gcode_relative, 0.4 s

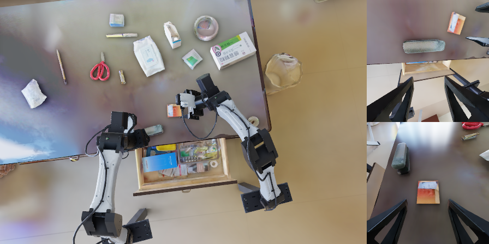R 465 -54 48, 9 73 -67, 99 -16 -5, 80. L 362 143 131, -1 -32 -95, 0 -95 32, 59. Camera 248 -3 1233, 13 -3 -99, -25 -97 0

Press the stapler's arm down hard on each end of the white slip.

T1 G91 G1 X1.0 Y-0.4 Z0.9 A0.2 B-0.1 C0.1 S79.9
T2 G91 G1 X-1.2 Y0.3 Z-0.1 A0.0 B0.0 C0.0 S60.0
